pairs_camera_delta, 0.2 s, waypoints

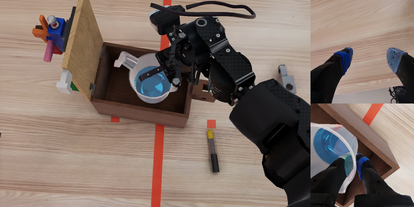R 32 -70 747, -18 13 98, 87 -43 22, 3. L -313 1 635, 4 -26 96, 94 33 5, 48. Camera 819, 0 -24 -97

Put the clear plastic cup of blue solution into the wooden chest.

R: position x=-1 y=+8 z=+11 rotation rx=-1.3 ry=+0.1 rz=+0.2 grip=-3 | L: position x=+0 y=+0 z=+0 rotation rx=+0.1 ry=+0.0 rz=+0.0 grip=+1
